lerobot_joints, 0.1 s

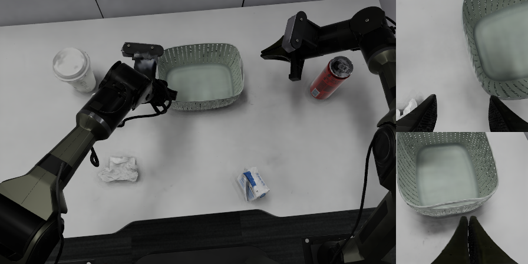R joints -7 121 -95 52 70 -108, 461 -195 155, 19 73 -65, 98 -19 7, 0. L joints -33 111 -90 12 55 -19, 403 84 143, 34 -4 -94, -28 -96 -6, 46. Camera 99 -2 859, 26 -2 -96, -9 -100 0
{"right_j1.pos": -6.8, "right_j2.pos": 121.0, "right_j3.pos": -94.9, "right_j4.pos": 51.8, "right_j5.pos": 69.9, "right_j6.pos": -108.3, "right_grip.pos": 0, "left_j1.pos": -32.6, "left_j2.pos": 110.7, "left_j3.pos": -90.0, "left_j4.pos": 11.7, "left_j5.pos": 54.9, "left_j6.pos": -18.6, "left_grip.pos": 46}

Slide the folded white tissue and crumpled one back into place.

{"right_j1.pos": -6.8, "right_j2.pos": 121.0, "right_j3.pos": -94.9, "right_j4.pos": 51.8, "right_j5.pos": 69.9, "right_j6.pos": -108.3, "right_grip.pos": 0, "left_j1.pos": -30.5, "left_j2.pos": 106.8, "left_j3.pos": -82.9, "left_j4.pos": 6.7, "left_j5.pos": 52.2, "left_j6.pos": -2.0, "left_grip.pos": 54}
